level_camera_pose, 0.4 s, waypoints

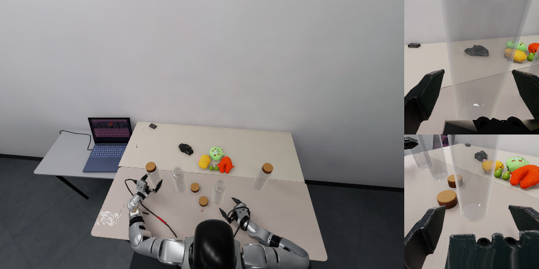R 131 935 316, -60 29 74, 78 1 63, 81. L -254 915 451, 45 4 89, 89 -2 -45, 81. Camera 1017, 0 77 64, 100 0 0
R533734329440529574578501563081 L436729363545504589589498455081

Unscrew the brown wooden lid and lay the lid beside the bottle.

R533734329440529574578501563082 L435727363543503590590499457040
